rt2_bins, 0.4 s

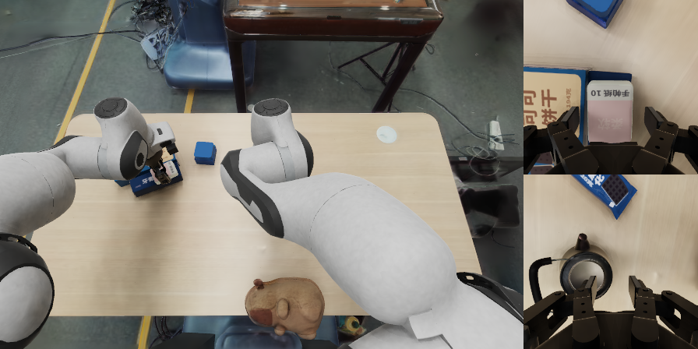R 506 -36 121, -22 -4 -97, -96 -15 22, 38. L 592 315 73, 0 -1 -100, -87 -50 1, 74. Camera 238 -24 892, 39 2 -92, 5 -100 -1

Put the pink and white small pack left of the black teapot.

0 116 84 146 128 129 128 141 129 128 124 128 129 129 167
